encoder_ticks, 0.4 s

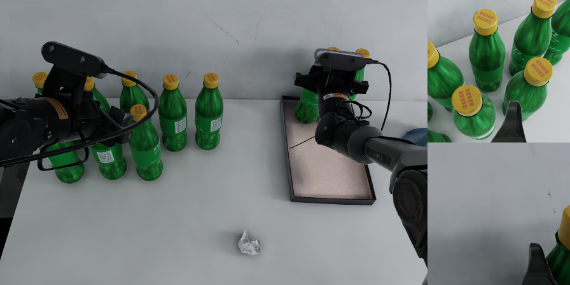R joints 6 115 -66 26 -36 -19, 563 -300 189, 97 -18 -19, -18 -98 1, 37. L joints -26 79 -71 0 41 -1, 354 118 279, 63 -32 -71, -45 -89 0, 53. Camera 2 -8 721, 56 -6 -83, -4 -100 5
2117,3358,1295,2349,1633,1832,37,1752,2950,1244,2054,2510,2034,53

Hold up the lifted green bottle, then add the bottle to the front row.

2079,3281,1258,2237,1821,1892,0,1708,2933,1222,2053,2552,2035,53
